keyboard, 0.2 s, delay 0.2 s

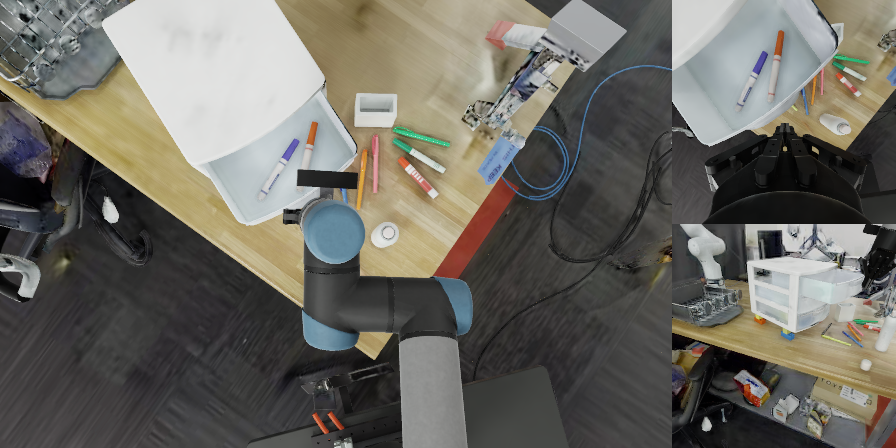R -34 938 90, -12 98 17, 99 13 -4, 1. Camera 1217, 0 100 8, 100 0 0

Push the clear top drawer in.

> a18 w28 x1
